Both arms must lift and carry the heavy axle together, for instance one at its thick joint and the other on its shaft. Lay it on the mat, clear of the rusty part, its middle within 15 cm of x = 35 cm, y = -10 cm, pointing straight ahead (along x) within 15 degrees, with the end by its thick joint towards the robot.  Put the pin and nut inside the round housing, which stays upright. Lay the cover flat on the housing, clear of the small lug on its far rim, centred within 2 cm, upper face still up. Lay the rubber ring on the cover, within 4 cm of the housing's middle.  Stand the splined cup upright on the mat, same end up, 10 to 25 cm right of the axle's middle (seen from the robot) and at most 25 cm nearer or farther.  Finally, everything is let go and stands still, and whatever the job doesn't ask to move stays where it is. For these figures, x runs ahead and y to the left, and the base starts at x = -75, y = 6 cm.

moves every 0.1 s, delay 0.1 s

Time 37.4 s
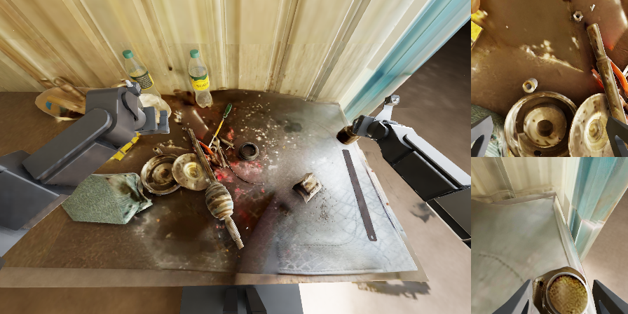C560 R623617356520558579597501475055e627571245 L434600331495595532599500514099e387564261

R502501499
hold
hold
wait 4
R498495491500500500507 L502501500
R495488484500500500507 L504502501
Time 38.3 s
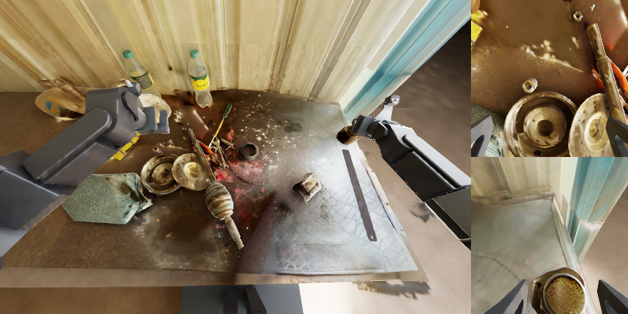C560 R624617355522558579596500474061e627571244 L434600331495595532599500514099e387564261

R485478473501498500517 L507504501501499500500e500492510
R482468467502498500514 L510506500501498500500e501490513
R470470468500493500512 L510504500501499502494
R456477472498489500505 L510502502502499502494
R442484473497487499507 L514505502502499501493
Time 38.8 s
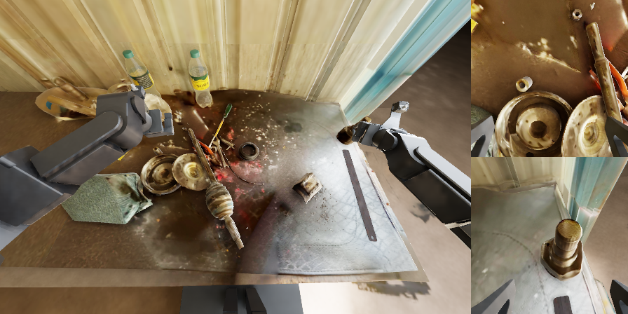C560 R616611341520560577597501475081e631570234 L436603331493594532598501518095e388563265

R435489471496486499505 L519507503503498500500e509497518
R427496469495484500507e495507496 L522508503503498500493e511495521
R427496468495484501505e492511499 L521507503502499501495
R426497468495486503507 L523509504503498501492
R423498466494485502505 L526512503503497500494
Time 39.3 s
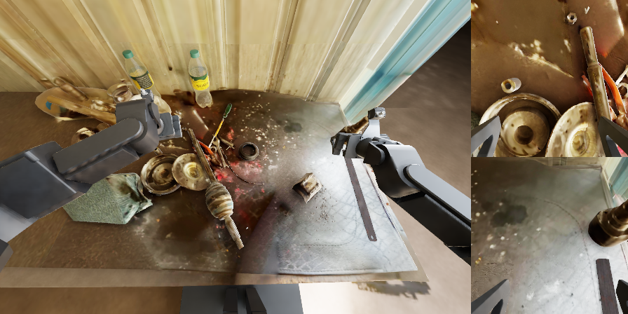C560 R589607327507566574600496494091e630571232 L443606332490593536597501524084e393563271

R425498466494485502507 L525513504503496501491e521506520
R427497467495485502505 L524512504503496501494e522505520
R428494469497487503500 L524511504503498501491
R429494469498489503500 L523512503503497501495
R429497466497489503500e460536506 L521513502502497501493
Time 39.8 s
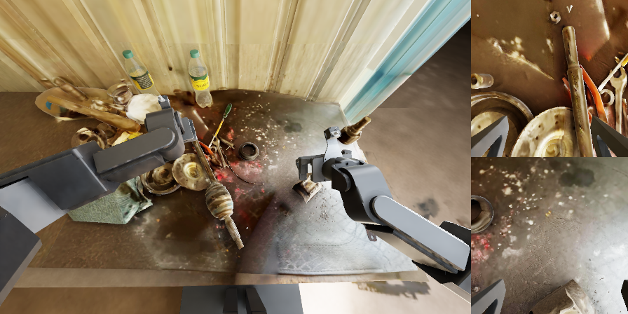C560 R558610309495574567599495513099e620582235 L453612333486590541595500532070e402567278

R430499466497490503500e455536501 L521513502502497501500
R433502463497491503500 L518510502503497501493
R433509456494490503500 L517511501502498501500
R435509456494490502500 L515510501501498501495
R436508458495491501500 L513510499500498501500
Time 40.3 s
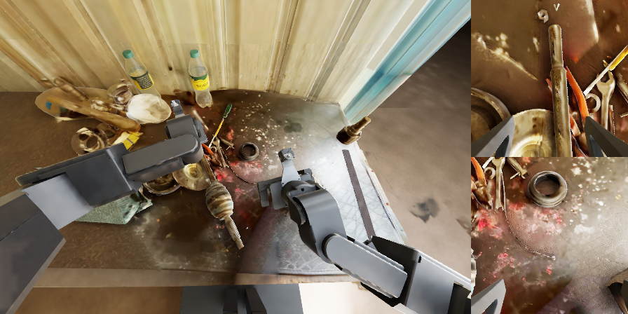C560 R527610293485577562596497526099e598598234 L460615335482587545593500538060e411572282

R438511458494491500500e444524469 L512510498500498501500
R439512458494491500500e444519461 L511511497
R450511463494494501500 L509510497500498500500
R458509470496494500500 L507505500
R473506481498496499500e475503477 L506506498
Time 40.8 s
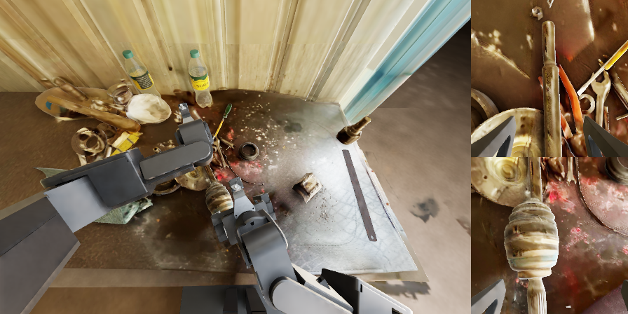C560 R499613276478581555593500537099e573607222 L464618335479586547592501540059e416576282

R480505485498496500500e480501474 L505504499
R492504491 L504503499
R500502500 L505503499
R501500502 L505503499
R501500502 L504503498
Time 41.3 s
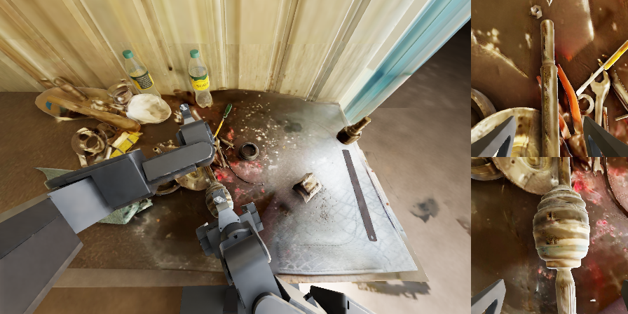C560 R492615270475582552591501541099e566608214 L465618335478586546591501540059e417577282

L503503498
L503502498
L503502499
L502501500
hold
hold
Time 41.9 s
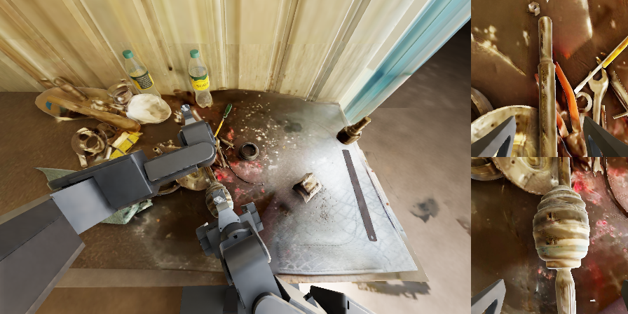C560 R492615270475582552591501541099e566608215 L465619335479586546591501541059e418578281

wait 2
R499508506 L498506503500499500494
R497516511500499500500 L496513506500499500494
R496525517499498499500 L494524508499498499494
R497529522500498498500e501501509 L491529510
R499529520e499500506 L490528509498497499500
R498527514 L491523509498497500500e513518482
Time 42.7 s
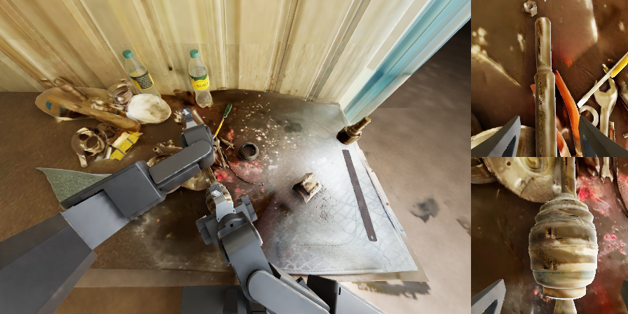C560 R490624277474581552590501544099e567608218 L463628339479586547591500541050e421586274

R494524513 L493520510e513516486
R493521517 L495522508
R492516513 L494518505
R493512509 L494511505
R495506505 L498505502
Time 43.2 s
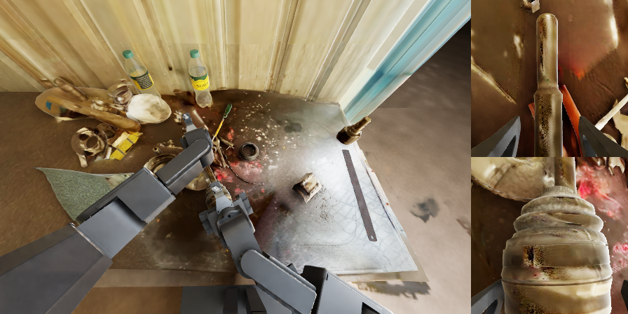C560 R489635282476582552590499544099e566608221 L460636344478586546591501543050e426591269

R497501504 L500503500
R496497503500500502460 L501501499500500500460
R496497502500500502460 L501501499500500500460
R499497503500501501460 L501500500500500500464
R500497504500501500460 L500500500500500500475
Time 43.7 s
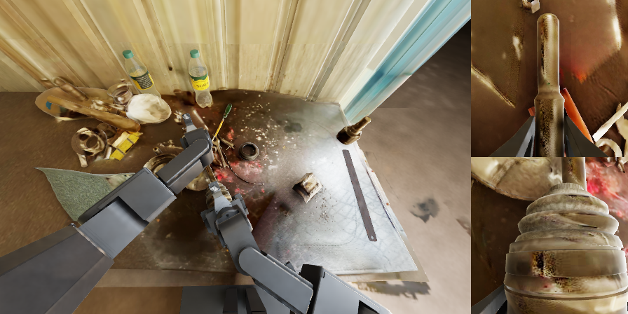C560 R487636282475582551589500545082e565609221 L460637344478586546591501543025e426592268

R500497504501500501460 L500500500500500500475
R499497504501500501460 L501500500500500500475
R500498503
R500498503
R500498503
R500498503
R500498503
R500498503
R500499503
R500499503
R500498503
R500498503
R500498503
R500499503
R500499503
R500491503 L500493500
R500483503 L500485500
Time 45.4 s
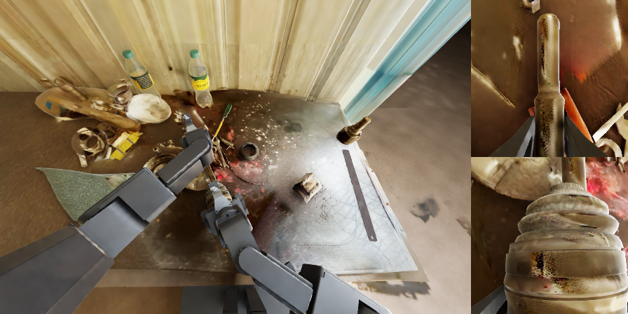C560 R487636282475583550589500545082e565609222 L460637344478586545590501543025e426591269

R499471503 L499474500
R498459505503501502490 L500465501
R494446508506501505490 L498457504503503500490
R490434512508500508490 L495453508504502501490e482480516
R487431514509500510490 L491454510505501502490e483479516
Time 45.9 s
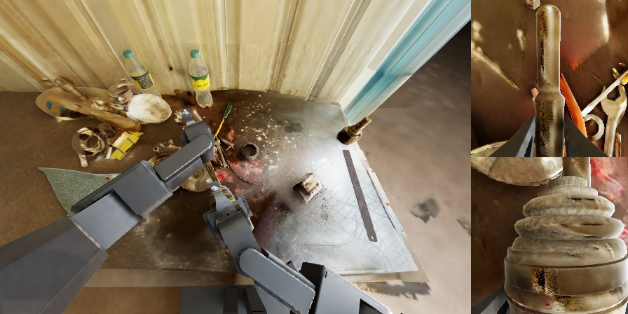C560 R491633279482589543589496545081e565609223 L463628341479589541590501544025e424587274

R487434515510500510490 L492461510505501501490
R487442512509500510490e481501499 L491470508504501501490
R487448511509500510490e481501495 L491476506504501502490
R488456508508501510490 L493483505504501502490
R489461506508501510490 L495490503503502502490
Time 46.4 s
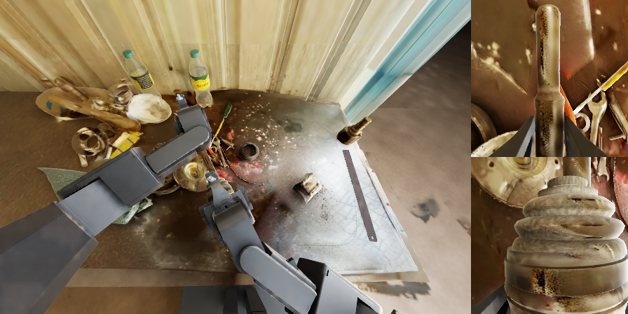C560 R490622281482588544589496545081e561609224 L462616343479588543590500544025e420581279

R490463506507501509490 L494494502
R490464505507501509490 L494494502
R490464506508500509490 L494494502
R490465506508500509490 L494494501
R491467506507500509490 L494496501
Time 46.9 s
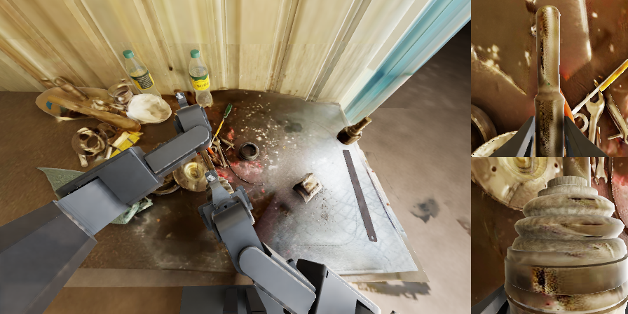C560 R490620281481587545589496544081e560609223 L462615343479587544590500543025e420580280

R494473506506501507490 L497497501
R496479505505500505490
R496480504504500505490
R497483505504501504490
R498488504503501503490
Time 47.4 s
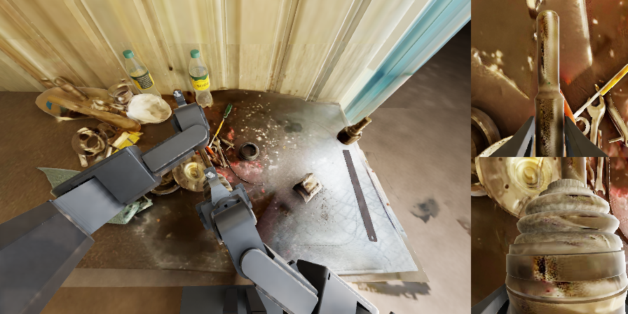C560 R488615282477585548590499544081e559609223 L461614344478586545590500543025e419579280

R499492503
R500494502 L501502498
R499495502 L501502499
R499496503 L501502499
R500496503 L501502498
R500497502 L501502498
R499497502 L501502498
R500497502 L501502498
R500497502 L501502498
R500497502 L501502498
R500497502 L501502498
R500497502 L501502498
R499497502 L501502498
R499497502 L501502498
R500497502 L501502498 B500498494
R500497502 L501502498 B499496488
R500497502 L501502498 B498493483
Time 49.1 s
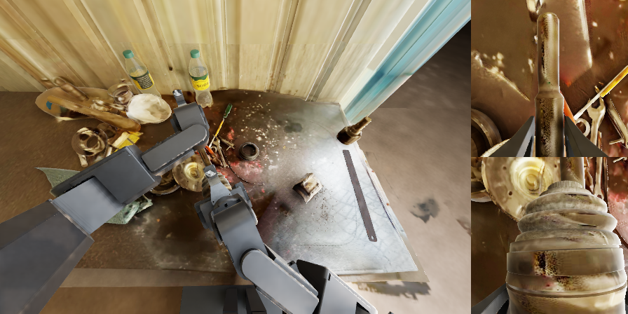C560 R488614283476584549590500544081e559609223 L461613345478586546590500543025e419579280

R500497502 L501502499 B497491481
R500497502 L501502499 B496490480
R500497502 L502502498 B495490480
R500497502 L502502498 B495490480
R500497502 L501502498 B495491480
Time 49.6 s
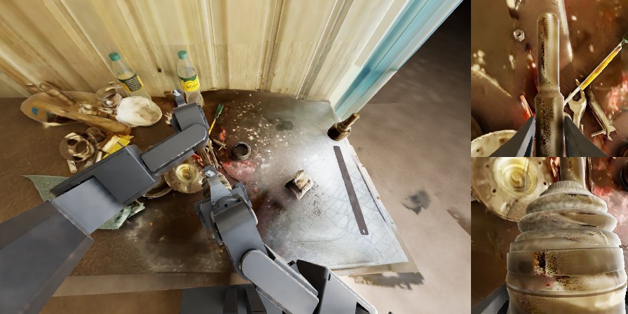C560 R491615282475584549589500545081e562610223 L462615344477586546589500545025e421580278

R500497502 L502502498 B495491480
R500497502 L502502499 B495491480
R500497502 L502502499 B495490480
R499497502 L501502498 B495490480
R500498502 L502502498 B495490480
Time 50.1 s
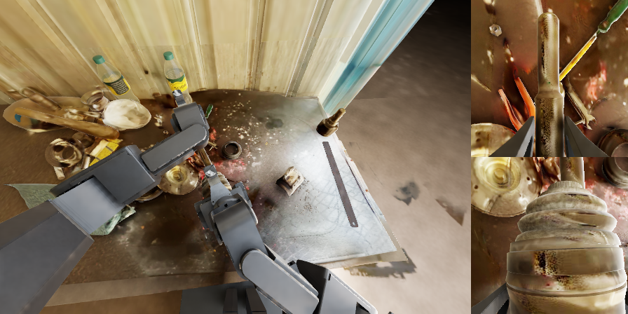C561 R491614281476584549590500544081e561610222 L463614343478586546590500543025e421580279

R500498502 L501502498 B495490480
R500498502 L501502499 B495490480
R500498502 L501502499 B495490480
R500498502 L502502498 B495490480
R500498502 L501501498 B495490480
